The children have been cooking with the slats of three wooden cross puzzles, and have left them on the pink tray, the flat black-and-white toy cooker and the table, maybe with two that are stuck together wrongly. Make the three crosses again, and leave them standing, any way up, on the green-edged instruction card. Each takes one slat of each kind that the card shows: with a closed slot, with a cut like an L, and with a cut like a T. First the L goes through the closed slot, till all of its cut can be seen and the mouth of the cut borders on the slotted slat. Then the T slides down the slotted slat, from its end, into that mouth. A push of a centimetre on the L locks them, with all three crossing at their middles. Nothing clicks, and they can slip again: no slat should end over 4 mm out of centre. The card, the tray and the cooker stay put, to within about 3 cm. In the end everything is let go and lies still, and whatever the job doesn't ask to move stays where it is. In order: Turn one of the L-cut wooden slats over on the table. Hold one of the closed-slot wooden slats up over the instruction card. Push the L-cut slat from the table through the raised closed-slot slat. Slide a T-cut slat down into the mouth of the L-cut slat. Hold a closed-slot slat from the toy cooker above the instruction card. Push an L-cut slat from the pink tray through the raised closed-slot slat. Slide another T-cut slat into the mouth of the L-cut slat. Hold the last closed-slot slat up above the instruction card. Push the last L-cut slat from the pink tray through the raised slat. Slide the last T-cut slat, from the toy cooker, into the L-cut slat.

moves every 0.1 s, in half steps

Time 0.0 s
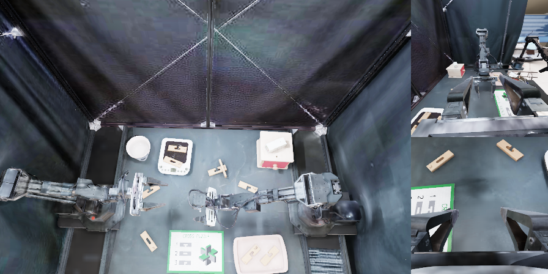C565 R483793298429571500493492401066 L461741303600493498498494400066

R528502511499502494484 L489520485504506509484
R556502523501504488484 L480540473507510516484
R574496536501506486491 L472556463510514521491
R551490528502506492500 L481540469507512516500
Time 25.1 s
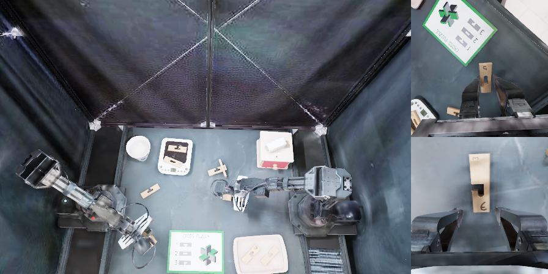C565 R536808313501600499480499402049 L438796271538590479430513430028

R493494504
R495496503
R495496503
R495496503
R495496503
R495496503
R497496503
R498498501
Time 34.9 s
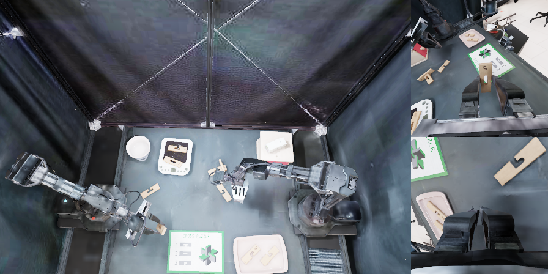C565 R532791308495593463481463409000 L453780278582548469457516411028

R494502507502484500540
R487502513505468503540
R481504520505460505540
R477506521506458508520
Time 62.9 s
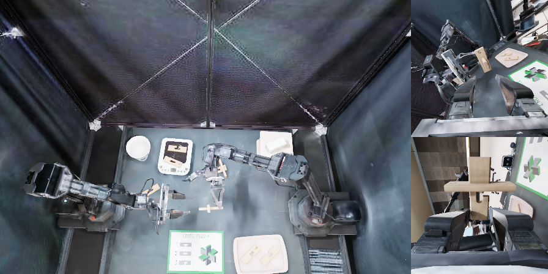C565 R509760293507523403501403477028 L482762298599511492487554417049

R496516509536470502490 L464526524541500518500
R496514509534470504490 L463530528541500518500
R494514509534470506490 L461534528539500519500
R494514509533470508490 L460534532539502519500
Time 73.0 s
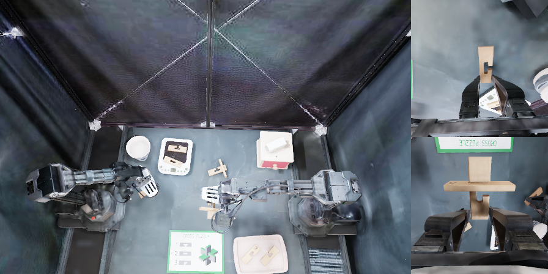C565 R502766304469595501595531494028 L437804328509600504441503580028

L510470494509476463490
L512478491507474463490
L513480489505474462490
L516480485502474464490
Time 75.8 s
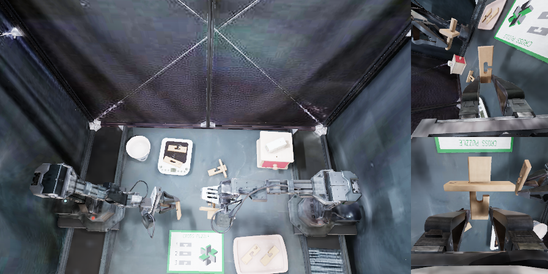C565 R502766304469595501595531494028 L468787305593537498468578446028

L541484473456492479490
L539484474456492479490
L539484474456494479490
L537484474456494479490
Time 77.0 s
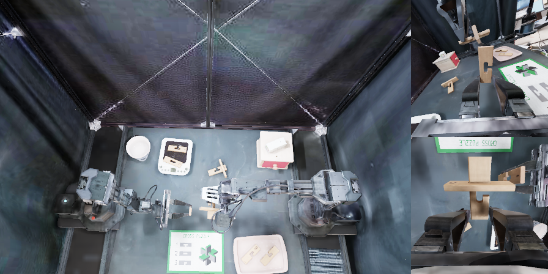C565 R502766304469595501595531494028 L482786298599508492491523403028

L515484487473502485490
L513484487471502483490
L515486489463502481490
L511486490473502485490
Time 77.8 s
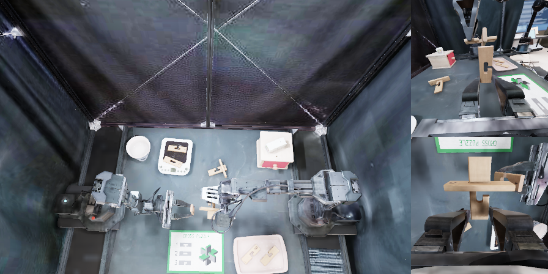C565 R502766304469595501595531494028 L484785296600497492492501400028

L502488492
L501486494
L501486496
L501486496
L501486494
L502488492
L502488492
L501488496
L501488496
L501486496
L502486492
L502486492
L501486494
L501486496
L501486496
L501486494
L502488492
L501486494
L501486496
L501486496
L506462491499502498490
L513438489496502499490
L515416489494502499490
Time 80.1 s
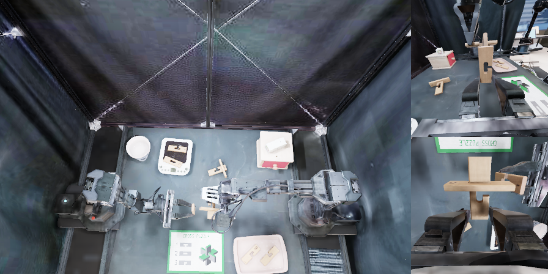C565 R502766304469595501595531494028 L485783296600499492492500400028

L515414487494502499490
L520430486
L526448487499502494490
L519466490499502494490
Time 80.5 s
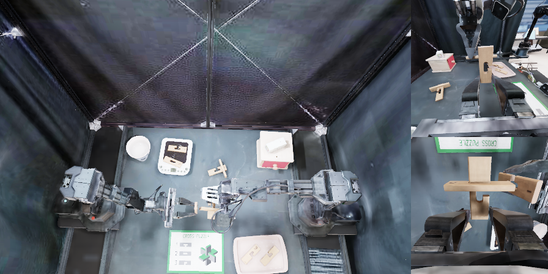C565 R502766304469595501595531494028 L488773296600501492492498400028

L510472492500502492490
L504476491500502492490
L504476491500502492490
L504476493500502492490
L504476491500502492490
L504476491500504492490
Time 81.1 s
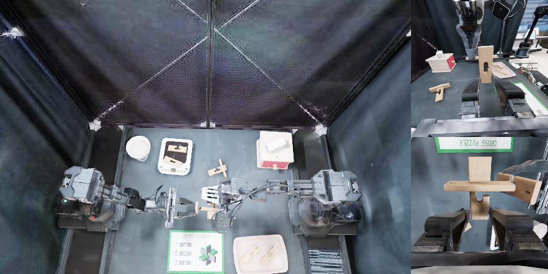C565 R502766304469595501595531494028 L489773296600501492492498400028

L504476493499502494490
L504476493499502494490
L506474493498502491490
L504478493498502491490
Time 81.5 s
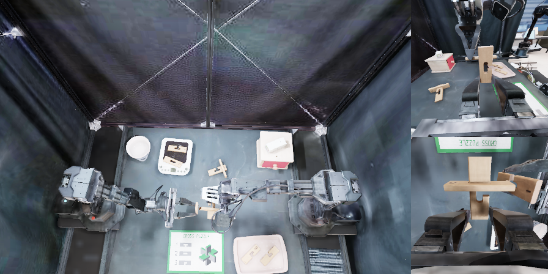C565 R502766304469595501595531494028 L489773295600501491491498400028

L504478493500502492490
L504480493499502494490
L503480495499502494490
L503480495499502494490
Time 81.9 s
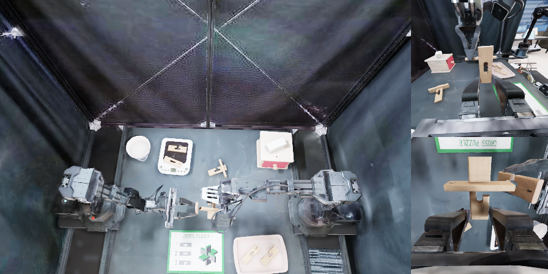C565 R502766304469595501595531494028 L489773295600501491491498400028

L504480493500502492490
L503480495500500492490
L503480495499500494490
L503482495
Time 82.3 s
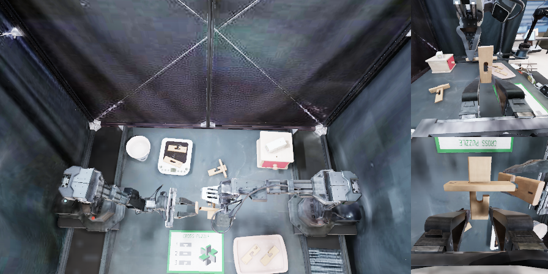C565 R502766304469595501595531494028 L489772296600500492492497400028

L504482493499502494490
L504480493500502492490
L504480493500502492490
L504482493499502494490
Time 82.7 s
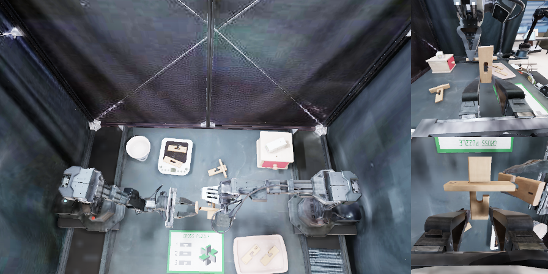C565 R502766304469595501595531494028 L489772296600500492492497400028

L504484493501502494490
L504482493501502494490
L504482493499502494490
L504482493499502494490
L504482493499502494490
L504482493501502494490
L504482493501502494490
L504482493499502494490
L504480493499502494490
L504480491499504494490
L504480493500502492490
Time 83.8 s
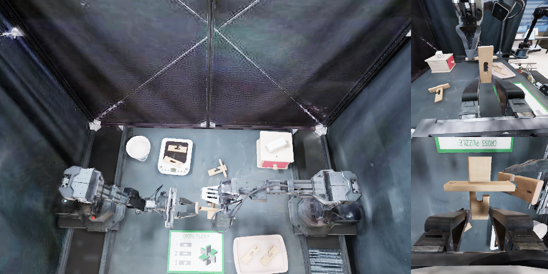C565 R502766304469595501595531494028 L489773295600501491491498400028

L504480493500502492490
L504480493499502494490
L504484493
L504482493499502494490
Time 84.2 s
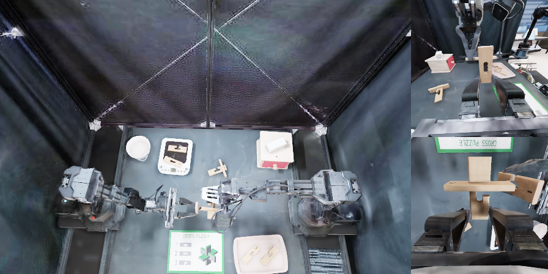C565 R502766304469595501595531494028 L489772295600501491491498400028

L503480495499502494490
L504480493499502494490
L503480495500502492490
L504480493500502492490
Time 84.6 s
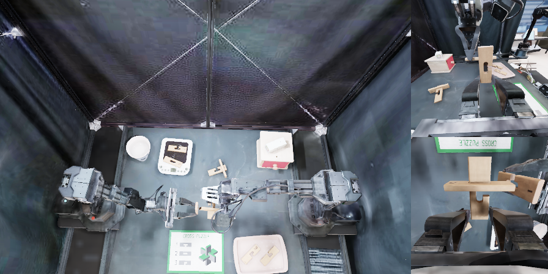C565 R502766304469595501595531494028 L489772295600500491491498400028

L503480495499502494490
L503482495
L503482495
L503480495499500494490
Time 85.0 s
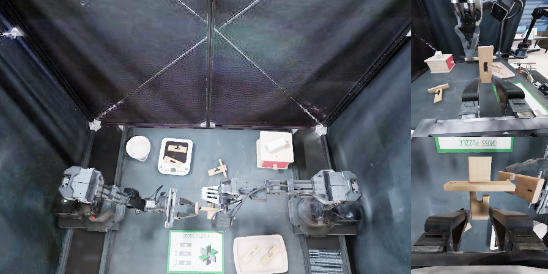C565 R502766304469595501595531494028 L489773295600501491491498400028

L505480495499500494490
L505480495500500492490
L503478495500502492490
L504480493499502494490
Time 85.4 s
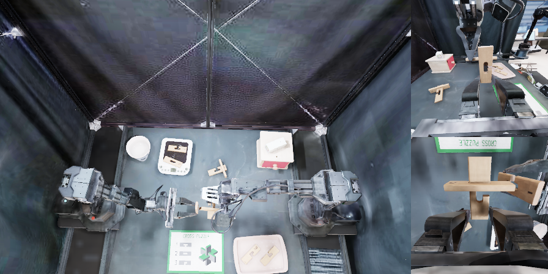C565 R502766304469595501595531494028 L489772295600500492492497400028

L504482493499502494490
L504482493499502494490
L503480495500502492490
L504480493500502492490
L503482495499502494490
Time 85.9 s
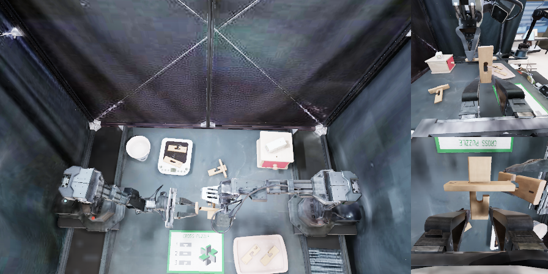C565 R502766304469595501595531494028 L489772295600500491491498400028

L504484493
L504484493
L503484495
L503484495
L503482495499502494490
L503482495499500494490
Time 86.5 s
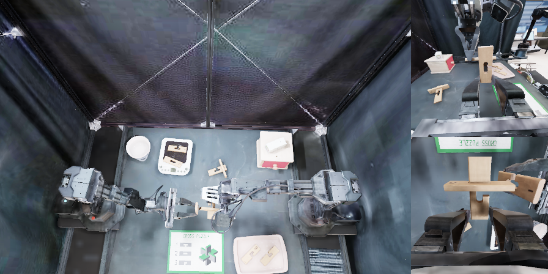C565 R502766304469595501595531494028 L489772295600500491491498400028

L503482495499500494490
L503482495499502494490
L504482493501502494490
L504484493501502494490
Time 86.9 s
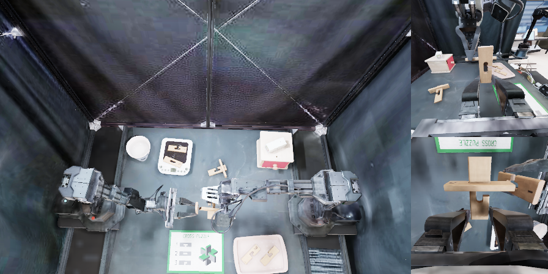C565 R502766304469595501595531494028 L489772295600500491491497400028

L504482493499502494490
L503482495499502494490
L503482495499502494490
L504482493499502494490
L503482495499500494490
L503482495499502494490
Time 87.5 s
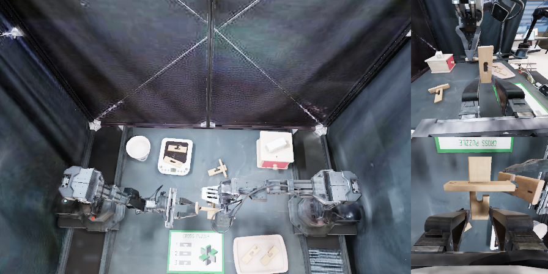C565 R502766304469595501595531494028 L489772295600500491491497400028

L503482495501502494490
L503482495501502494490
L503480495499500494490
L503480495499500494490
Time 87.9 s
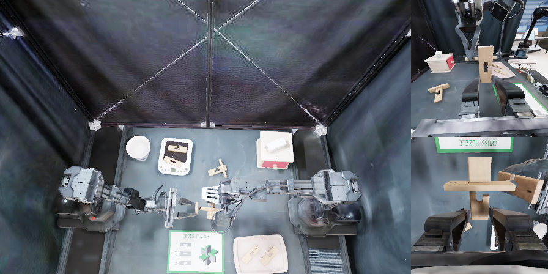C565 R502766304469595501595531494028 L489773295600501491491497400028

L503480495499502494490
L504480493500502492490
L504480493500502492490
L504480493500502492490
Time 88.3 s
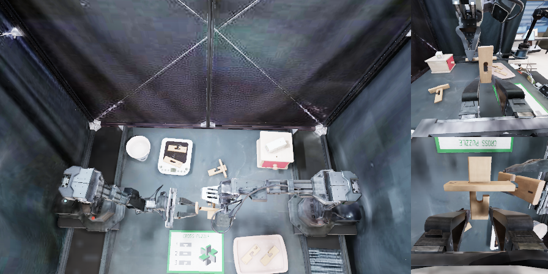C565 R502766304469595501595531494028 L489772295600500491491497400028

L503480495501502494490
L504484493
L504482493499502494490
L504480493499502494490
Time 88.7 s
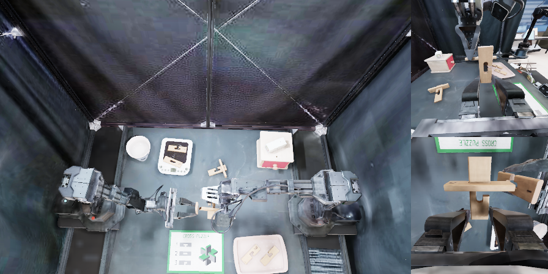C565 R502766304469595501595531494028 L489773295600501491491498400028

L504480493500502492490
L504480493500502492490
L504480493500502492490
L503482495
L503484495
L504484493
L504484493
L504486493
L504484493
L503484495
L510482494
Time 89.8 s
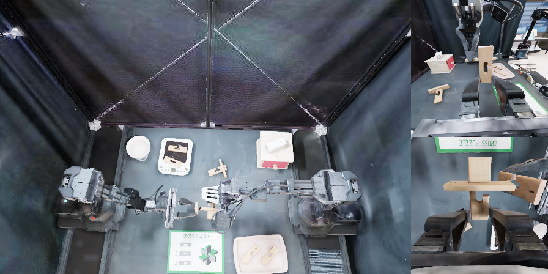C565 R502766304469595501595531494028 L489772295600500491491498400028

L515478495501500496490
L515478495
L515470495
L511468496500502492490
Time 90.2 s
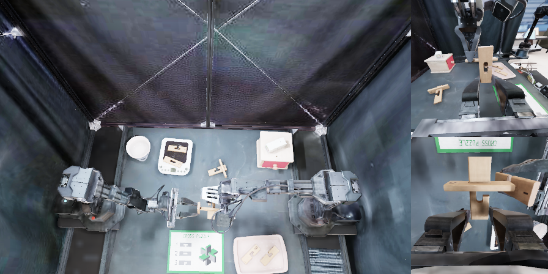C565 R502766304469595501595531494028 L490772295600502492492497400028

L509464496500502492490
L509462496500500492490
L509464498500500492490
R500498500 L509462498500500492490
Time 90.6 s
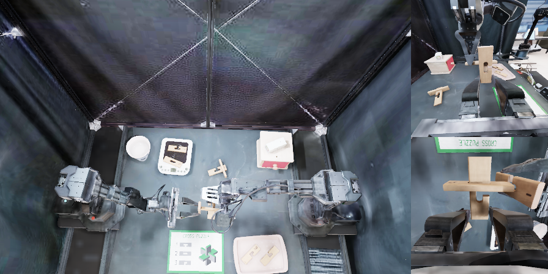C565 R502766304469595501595531494028 L491770295600501491491497400028

R500498498501498496490 L507460496500500492490
R500494500500498484490 L507462497500500492490
R498490500500498473490 L505468495500502492490
R498488500499500471490 L505474495500502492490
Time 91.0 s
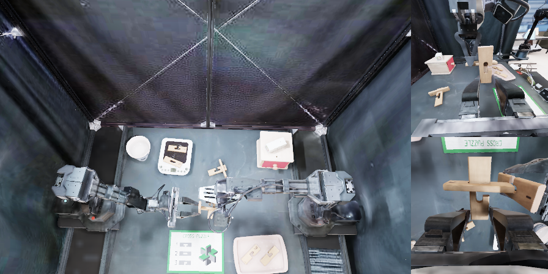C565 R502765304479598501598521494028 L491769295600502491491497400028

R498488500499498471490 L508474494500502490490
R496488499500498473490 L509478498500500492490
R498490500500498475490 L511484496500500492490
R498492500499498477490 L514490495500500492490
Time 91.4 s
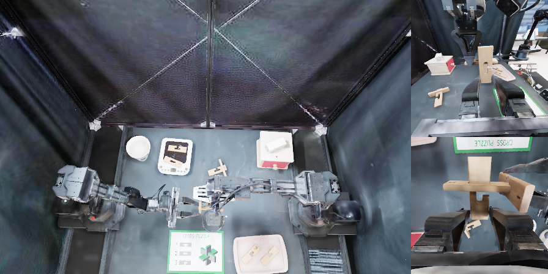C565 R502763304495600500600505495028 L492769295600501492492497400028

R498492500499498479490 L515492495500502492490
R498494500500498484490 L514492495499502494490
R499494498500498492490 L515486495502500492490
R499496498 L519488498501500494490
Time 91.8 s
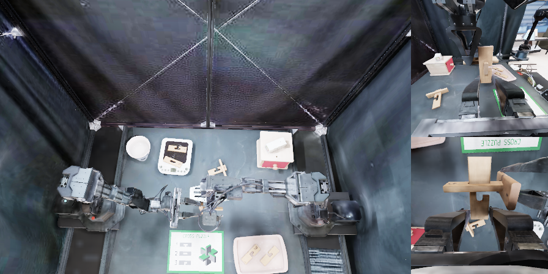C565 R502762304504600500600496495028 L494770295600500491491497400028

R499496498 L521486499502500492490
R499496498 L523486499504500493490
R498494500 L523486499503500495490
R498494500 L521488499
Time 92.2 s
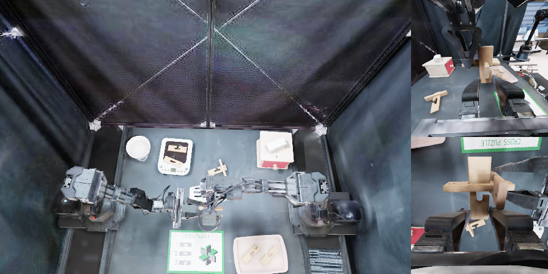C565 R502762304504600500600496495028 L497769294600499491491498400028

R499496498 L521488499
R499496498 L515490499
R499496498 L510490500
R497498497 L506488499
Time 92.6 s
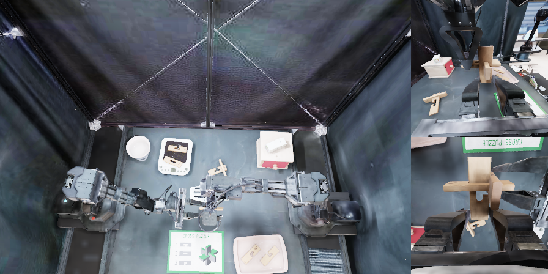C565 R502762304505600500600495496028 L498769294600499491491498400028

R496498499 L506488499
R496498499 L506490501
R496498499 L506488501
R496498499 L506488501
R496496499 L506488499
R496498499 L506488499
R496498499 L506488501
R496496499 L506488499
R496498499 L506488499
R496496499 L506488499
R496496489 L506488512
R495498478 L505488522
R496498481 L506488520
R496498481 L504490517
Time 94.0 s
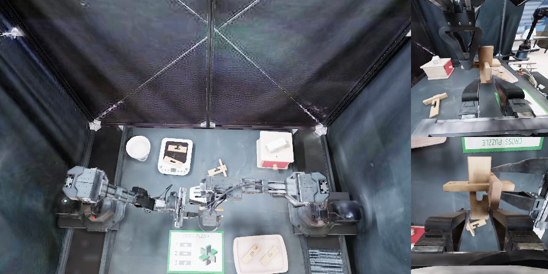C565 R502762304505600501600495495028 L498769294599499489489500401028

R496496483 L509488516499496496490
R495498485 L511488513499496496490
R496496493 L515488508499494496490
R496496501 L518490502499494496490
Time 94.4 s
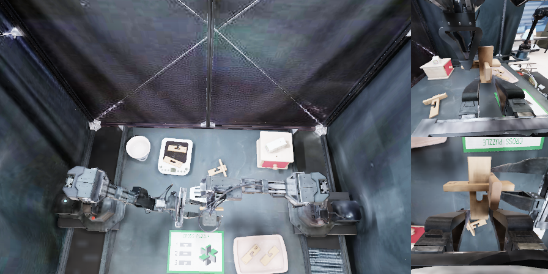C565 R502762304505600501600495495028 L499769294599499489489500401028

R494498501 L520490501501496496490
R494496499 L521490499503496495490
R499498498 L518490500505498495490
L516490500
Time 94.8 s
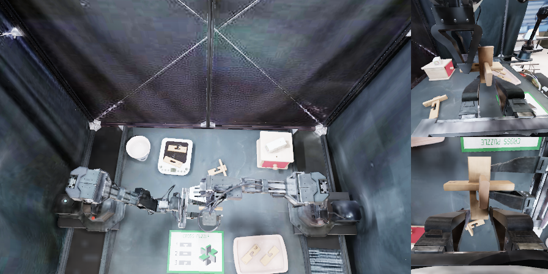C565 R501762305504600500600496496028 L502769295600498491491501400028

R501498496 L512490503501498496490
R503498497 L508490510
R502498492 L506490518501496496490
R500498490 L505492524501494496490
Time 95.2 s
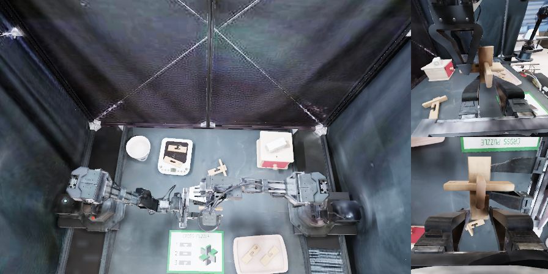C565 R501762305504600500600496496028 L502769295600498491491501400028

R501498488 L503490530501492496490
R501498486 L503490530500492498490
R501500486 L502490527500492498490
R501500486 L502490527500492498490
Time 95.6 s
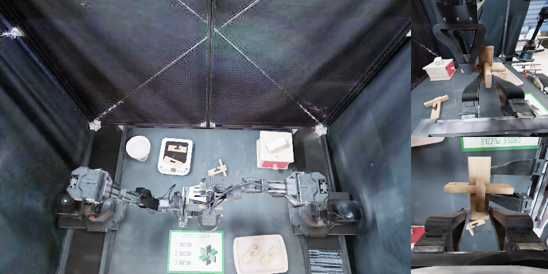C565 R502762305504600501600496495028 L502769296600498492492501400028

R499498485 L502488525501494496490
R501498486 L502490525501494496490
R500498490 L502488517501496496490
R501498496 L501490506
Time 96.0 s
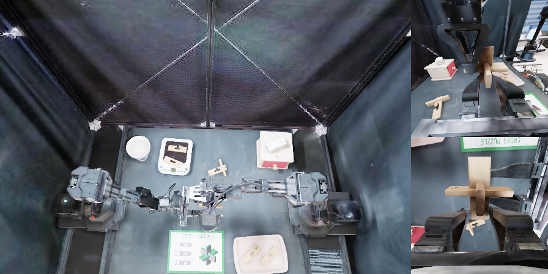C565 R501762305504600501600496495028 L503769297600498493493501400028

R500498498 L500490502
R501498496 L501490502
R501498494 L500490502
R501498494 L500490500
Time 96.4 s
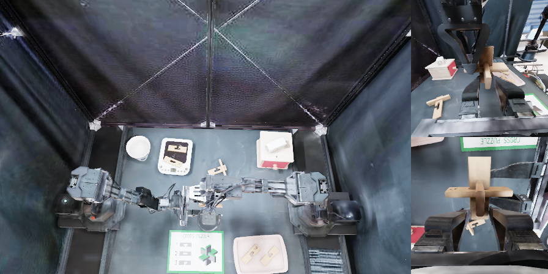C565 R501762305504600501600496495028 L503769297600498494494501400028

R501498494 L502490500
R501498494 L500490500
R501498494 L500490500
R501498494 L500490500
R501498494 L500490500
R501500494 L500490500
R501498496 L500492500
R501500496 L500492500
L500492502
L500492502
L500492502
L500492502
L500492502
L500490502
L500492502
L500492502
L500492502
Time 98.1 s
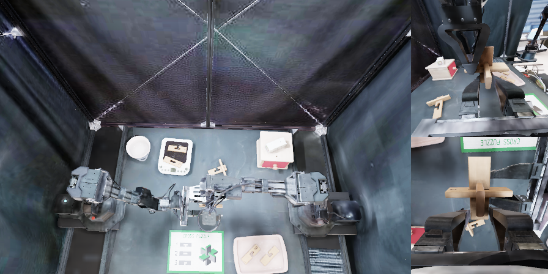C565 R501762305504600500600496495028 L503769297600498494494502400028

L502492500
L502494500
L500494502
L500494502
L502494500
L500498500498500500514
L501496496498500500510
L497498497498500500512
R501500504 L495500495
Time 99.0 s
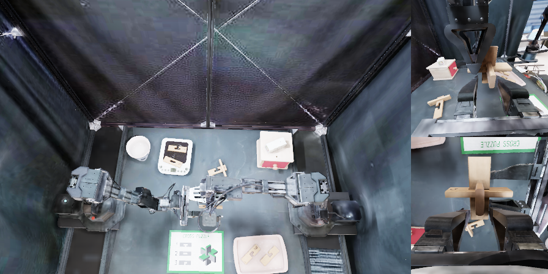C565 R501762304503600500600497496028 L502769298600497495495501400040

R501500506 L466504496500502500505
R503500507 L435508495
R501500506 L433508495
R501500506 L446508502510502511507
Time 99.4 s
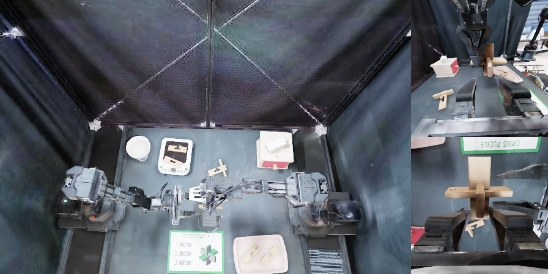C565 R501762304503600500600497496028 L494769299600498495496502400045

R503500507 L455510506521502523506
R494512492500518500490 L457514519527498533500
R487524478500532502490 L455520533528496537500
R481536465501540504490 L452526546528494537500
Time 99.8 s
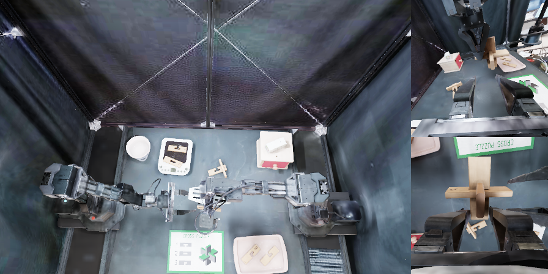C565 R500762301501600500599499483028 L487770303599515498495517402049

R478548462499542504490 L454530557526492539500
R478552462499542506490 L454532563524490538500
R479550466498542508490 L456534568522488540500
R486540480499528504490 L469528546514492528500
